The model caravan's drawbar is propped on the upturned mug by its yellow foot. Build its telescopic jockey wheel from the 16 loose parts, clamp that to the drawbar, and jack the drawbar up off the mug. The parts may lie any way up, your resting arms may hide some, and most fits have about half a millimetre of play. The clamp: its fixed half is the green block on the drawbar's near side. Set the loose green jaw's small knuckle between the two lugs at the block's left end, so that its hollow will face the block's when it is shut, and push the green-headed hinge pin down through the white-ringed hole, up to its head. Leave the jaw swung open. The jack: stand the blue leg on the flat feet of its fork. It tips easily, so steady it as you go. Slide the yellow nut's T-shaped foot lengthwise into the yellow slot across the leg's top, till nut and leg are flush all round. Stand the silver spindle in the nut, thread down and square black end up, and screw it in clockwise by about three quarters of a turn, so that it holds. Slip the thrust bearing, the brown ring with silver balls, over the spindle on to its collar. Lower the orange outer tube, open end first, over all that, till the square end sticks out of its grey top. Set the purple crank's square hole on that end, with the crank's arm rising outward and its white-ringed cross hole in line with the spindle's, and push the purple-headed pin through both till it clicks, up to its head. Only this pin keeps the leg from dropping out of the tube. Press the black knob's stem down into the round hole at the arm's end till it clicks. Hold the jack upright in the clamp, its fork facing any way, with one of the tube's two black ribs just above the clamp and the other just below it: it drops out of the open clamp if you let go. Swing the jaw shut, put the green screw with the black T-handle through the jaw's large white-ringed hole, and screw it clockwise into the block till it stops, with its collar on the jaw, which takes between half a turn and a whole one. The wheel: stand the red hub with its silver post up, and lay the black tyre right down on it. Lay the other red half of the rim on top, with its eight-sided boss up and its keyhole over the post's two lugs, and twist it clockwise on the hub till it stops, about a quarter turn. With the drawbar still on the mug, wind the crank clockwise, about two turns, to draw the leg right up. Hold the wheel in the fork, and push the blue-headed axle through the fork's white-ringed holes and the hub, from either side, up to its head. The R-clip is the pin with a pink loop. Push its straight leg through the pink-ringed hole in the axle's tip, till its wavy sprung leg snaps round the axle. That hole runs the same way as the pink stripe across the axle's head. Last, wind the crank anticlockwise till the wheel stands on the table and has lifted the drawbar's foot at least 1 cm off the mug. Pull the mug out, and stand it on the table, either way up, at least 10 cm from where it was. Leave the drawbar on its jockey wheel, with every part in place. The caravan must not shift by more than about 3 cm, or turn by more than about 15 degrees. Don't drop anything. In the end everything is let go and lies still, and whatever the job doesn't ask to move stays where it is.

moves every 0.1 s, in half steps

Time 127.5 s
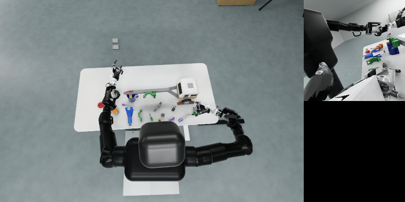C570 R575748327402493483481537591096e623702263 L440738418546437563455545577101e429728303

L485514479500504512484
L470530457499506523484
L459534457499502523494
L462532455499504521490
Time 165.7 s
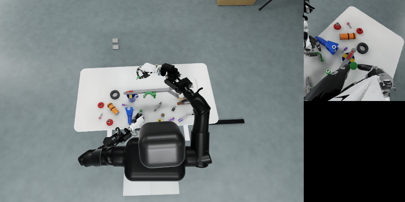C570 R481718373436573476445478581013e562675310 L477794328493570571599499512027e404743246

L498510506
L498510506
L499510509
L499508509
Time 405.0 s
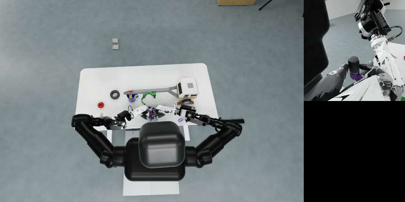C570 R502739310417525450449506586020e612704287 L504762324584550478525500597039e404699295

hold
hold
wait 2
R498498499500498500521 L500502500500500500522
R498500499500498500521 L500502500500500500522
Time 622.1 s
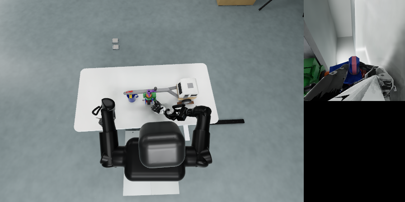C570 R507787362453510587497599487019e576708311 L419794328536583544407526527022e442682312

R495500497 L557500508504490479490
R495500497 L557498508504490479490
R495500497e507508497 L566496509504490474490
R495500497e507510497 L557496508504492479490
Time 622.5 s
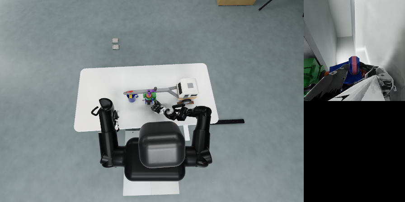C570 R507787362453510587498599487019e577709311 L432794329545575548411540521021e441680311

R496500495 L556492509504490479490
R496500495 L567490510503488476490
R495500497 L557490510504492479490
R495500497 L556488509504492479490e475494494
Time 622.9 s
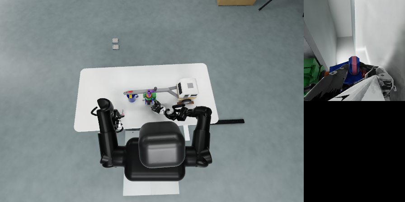C570 R507787362453510587498599487019e577709311 L444793331553566553417553517021e439679310

R495500497 L563484509503488476490e472494492
R495500497 L554484508502490478490
R495500497 L554482508502492478490
R495500497 L563478509503490476490
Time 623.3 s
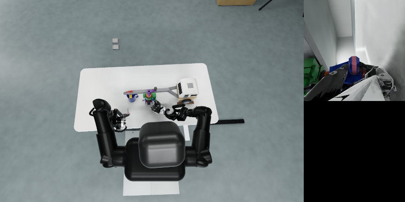C570 R507787362453510587497599487019e577709311 L454790332558558557424564512021e436678309

R495500497 L556480509502492478490
R495500497 L554480508502492478490
R495500497 L556478509502490478490
R495500497 L554478508501492479490
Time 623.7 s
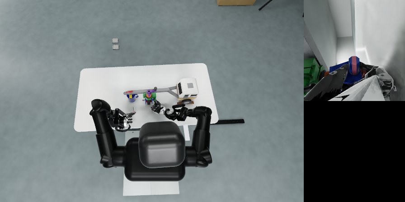C570 R507787362453510587497599487019e577709311 L468786333563546562436576508021e435678309

R495500497 L527488506500494488490
R495500497 L523488505501496491490
R495500497 L526488504502496489490
R495500497 L527486506502496489490
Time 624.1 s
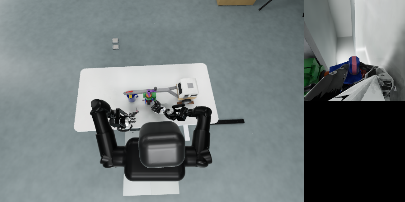C570 R507787362453510587497599487019e577709311 L473784334564541564441580507021e434678309

R495500497 L521490504501496491490
R495500497 L517492504501498491490
R495500497 L513494501500498493490
R495500497 L512494503
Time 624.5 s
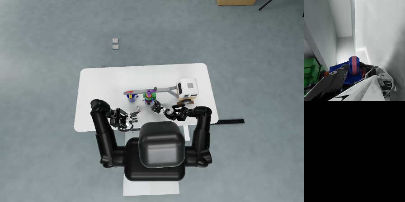C570 R507787362453510587497599487019e577709311 L476782334565538566446584506021e434678309

R495500497 L512494503500498496490
R495500497 L512494503502498494490
R496500495 L512494503502498494490
R496500495 L508496503
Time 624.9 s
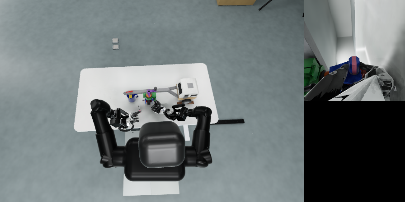C570 R507787362453510587497599487019e577709311 L478782335566535567448585506021e434679309

R495500497 L503498502
R495500497
R495500497e507508497
R495500497e507508497
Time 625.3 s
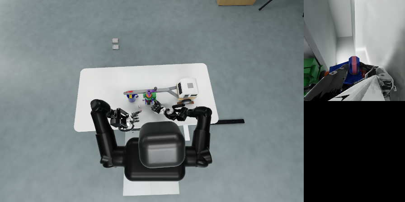C570 R507787362453510587498599487019e578710310 L479781335566535567448585506021e434679309

R496500495
R496500495
R496500495
R496500495
R496500495
R496500495
R496500495
R496500495
R498500496 L517500480495504504490
R498500496 L535502463490508508490
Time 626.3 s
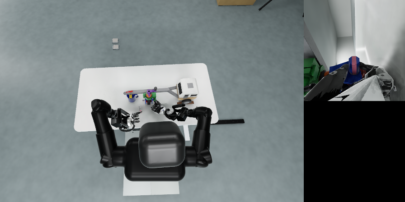C570 R507787362452510587498599487019e578710310 L481782333566538565447585504021e436678309

R498500496 L541502458489510510490
R498500496 L535502463490508508490
R498500496 L529500469491508506490
R498500496 L516500482495506504490e532488499
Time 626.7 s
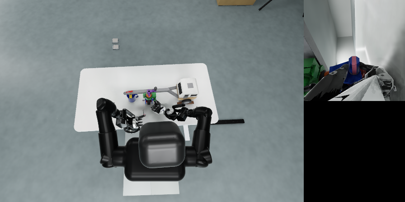C570 R507787362452510587497599487019e578710310 L487782326567545560443582501021e442677310

R498500496 L513500487e529490499
R498500496 L512500484498504503490
R498500496 L512500484495504504490
R498500496 L510500488495504504490
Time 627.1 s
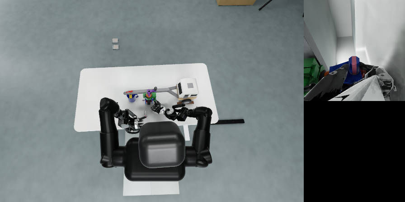C570 R507787362452510587497599487019e578710310 L490782323567547557442581500021e446676310

R498500496 L509500489
R498500496 L508502491498502503490
R498500496 L508502491
R498500496 L509500489498502503490
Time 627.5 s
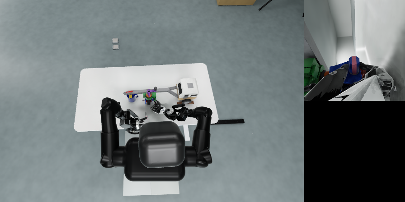C570 R507787362452510587497599487019e578710310 L491782321567549556441581500021e448676310

R498500496 L504500493
R498500496
R498500496
R498500496
R498500496
R498500496
R498500496
R498500496
R498500496
R498500496
hold
R498500496
R498500496
R498500496
L502504520494500487490
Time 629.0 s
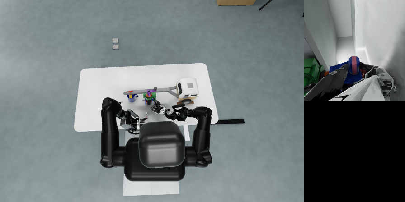C570 R507787362452510587497599487019e578710310 L492782321567550555440580500021e449675310

L503506540488500474490
L494508553490496467490
L491508551490496467490
L484510547489496469490
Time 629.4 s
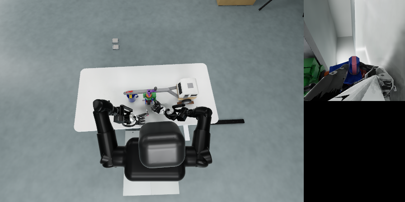C570 R507787362452510587497599487019e578710310 L493784330578537550461592493021e436679310

L483510546492496469490
L478512543494498468490
L475512539494498468490
L470512536495498471490
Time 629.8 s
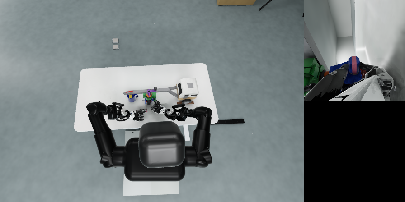C570 R507787362452510587497599487019e578710310 L491785338585520548483598489021e426687309

L472512529496498473490
L474512522496498481490
L482510517499498487490
L488506516500498493490
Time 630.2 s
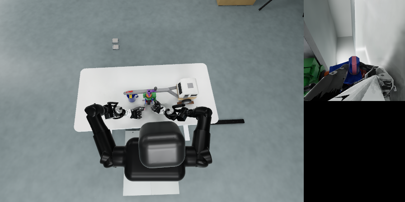C570 R507787362452510587497599487019e578710310 L487787342587511548495599487021e422693308

L489504514499500494490
L492502512
L494502513
L497502512e494512498
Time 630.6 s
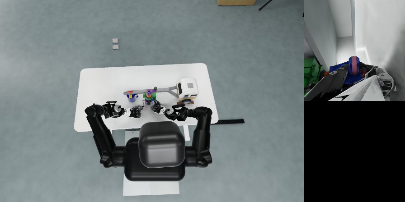C570 R507787362452510587497599487019e578710310 L486787345587509548498599486021e421695308

L498502515e494512498
L495504508
L496502502
hold
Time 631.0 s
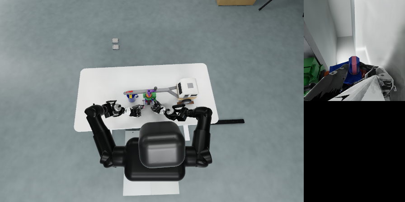C570 R507787361452510587497599487019e578710310 L486787346587509548498599486021e420697307

hold
Le474518486
Le452532472
L493504500e446542466
L491506499e450546463
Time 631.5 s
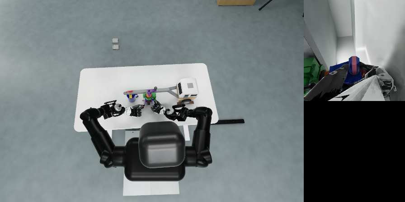C570 R507787361452510587497599487019e578710310 L487787346588508547498599487021e413702303

L491506499e456550460
L489506498e466544464
L490508496
L493508496
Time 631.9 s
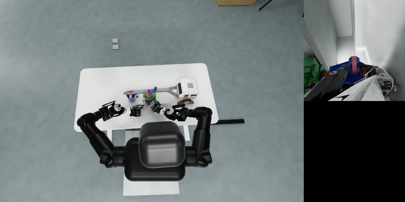C570 R507787361452510587497599487019e578710310 L486787347587508548498599486021e407709297

L497504498
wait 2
L499500502
L500500504
L498500506
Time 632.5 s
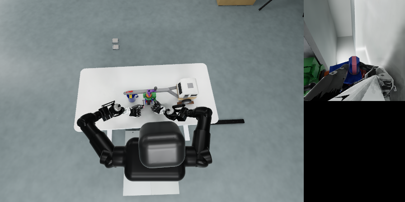C570 R507787361452510587497599487019e578710310 L485788347587509548498599486021e407710297

L500498507
L502498504
L503498502
L502498504
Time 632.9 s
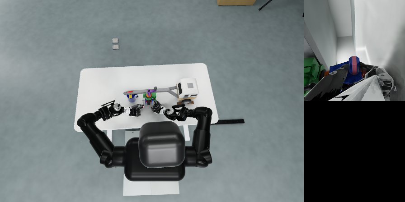C570 R507787361452510587497599487019e578710310 L485788347587509548497599486021e408710297

L502496504
L503496502
L505496503
L505498503
L505500503e508494510
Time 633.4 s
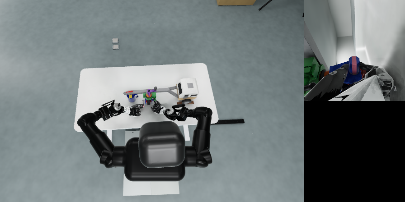C570 R507787361452510587497599487019e578710310 L485787348587509548498599486021e408710298

L503502502e510492511
L502502504
L504498505
L504496505
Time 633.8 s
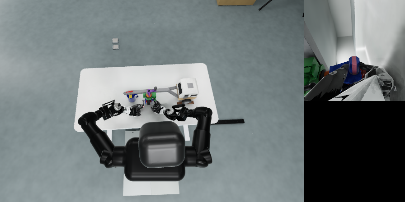C570 R507787361452510587497599487019e578710310 L485788348587509548498599486021e409709299

L501496506
L500494504
L498494506
L498494506
L500496507
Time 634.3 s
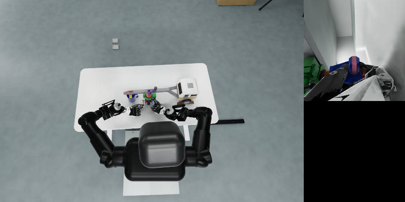C570 R507787361452510587497599487019e578710310 L485788348588509548497599485021e409709299

L501498510
L502498511
L501498513e511492509
L501496510e509492508
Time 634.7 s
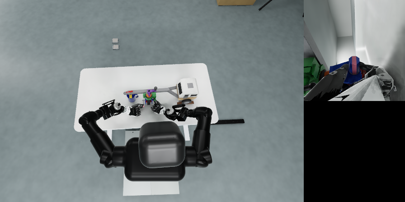C570 R507787361452510587497599487019e578710310 L485789349587510548498599485021e410708300

L502494508
L503494507
L503494507
L503494507
L503494507
L503494507
L503494507
L502494504
L502496504
L502496504
L501496503
L501496503
L501496503
L502496504
L502496504
L501496503
L501496503
L501496503
L503496499
L502496497
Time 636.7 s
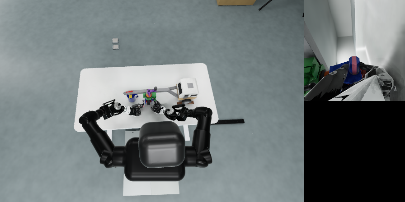C570 R507787361452510587497599487019e578710310 L485788349587510548497599485021e410708300

L502496494
L501496491
L499496487
L497500486
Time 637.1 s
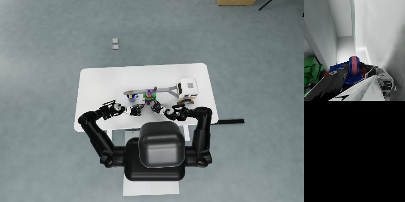C570 R507787361452510587497599487019e578710310 L486786348587507548499599487021e410707300

L492506486
L495512478
L496512473
L495512475
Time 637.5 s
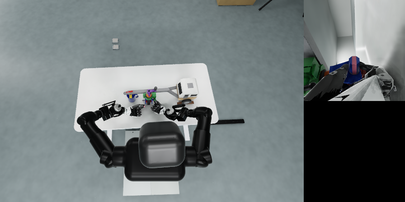C570 R507787361452510587497599487019e578710310 L487785347587506549500599488021e409706299

L493514481
L492516486
L492516486
L492514486
L494514487
L494514487
L494514487
L494514487
L495514485
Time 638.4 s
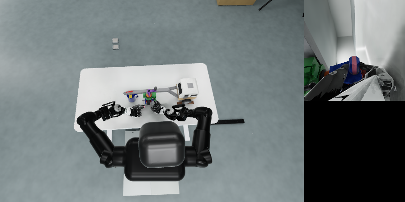C570 R507787361452510587497599487019e578710310 L486786346587507549499599488021e408706299

L496512488
L498508492
L497506493
L497506493
L497506493
L497506493
L497506493
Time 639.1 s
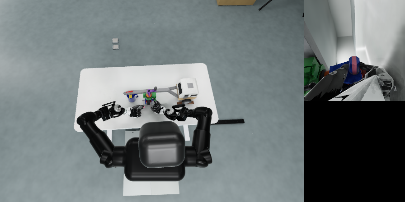C570 R507787361452510587497599487019e578710310 L486786345587508548498599487021e408706299

L497506493
L499504494
hold
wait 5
L496498488
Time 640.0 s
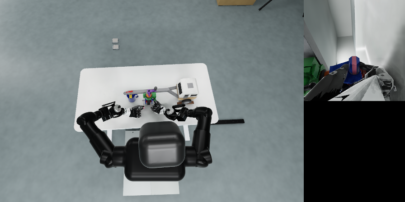C570 R507787361452510587497599487019e578710310 L486787344587508548498599486021e408706298

L495496475
L467498484500498507490
L443498497502498515490
L429496507503496518490
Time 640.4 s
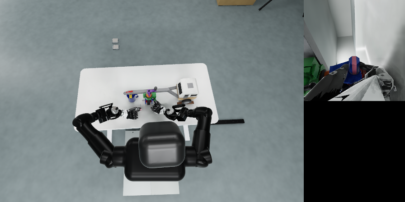C570 R507787361452510587497599487019e578710310 L478787341586515549491599486021e404702295

L428492509503496518490
L435494509503498518490
L436492511503498518490
L432492514504498519490
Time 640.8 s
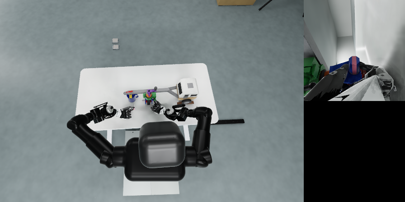C570 R507787361452510587497599487019e578710310 L464787343582526550478597487021e401697291

L434490515504496519490
L437488521505496522490
L437488528507496523490
L447488530506496520490
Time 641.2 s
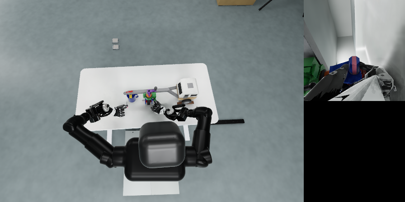C570 R507787361452510587497599487019e578710310 L452786346577536553464593489021e399692289

L450488537508494521490
L449486546508494524490
L460486541507496519490e514478511
L464484541508496521490e518478516
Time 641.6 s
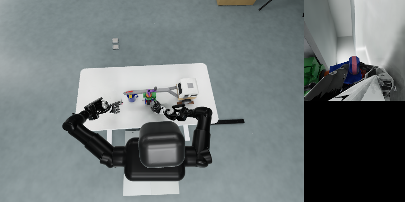C570 R507787361452510587497599487019e578710310 L441784353568545558451587491021e400689290

L461482551510496525490
L473484542509498520490
L475486536507498519490
L472486539509496520490
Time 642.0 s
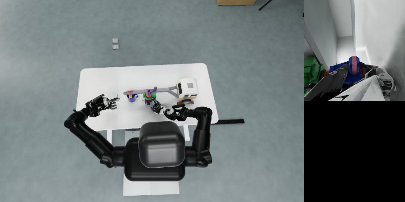C570 R507787361452510587497599487019e578710310 L432781361557552563437577494021e403686292

L472484539509496520490
L488490523505498510490
L490492520505500508490
L487492520504498509490e521486516
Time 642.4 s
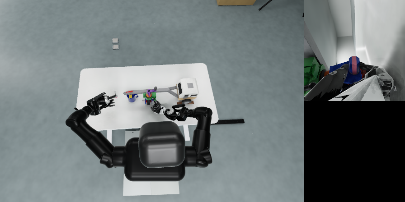C570 R507787361452510587497599487019e578710310 L429780366552555566431572495021e405686294

L487492520505498510490e523482517
L496488521505500508490
L496490517503500507490
L494494513503500507490
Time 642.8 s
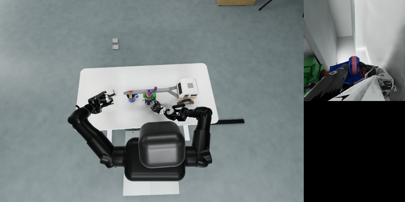C570 R507787361452510587497599487019e578710310 L426778369547556568426567495021e408683297

L494494513503500507490
L493494515503498507490
L498494511
L501496506e513490509
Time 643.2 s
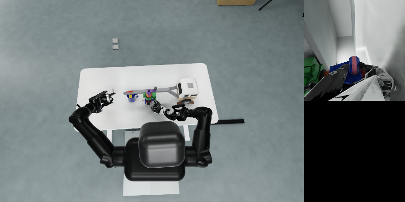C570 R507787361452510587497599487019e578710310 L424778370544557569424565495021e409683297

L502498504e512490508
L506494506
L506496506
L505496503
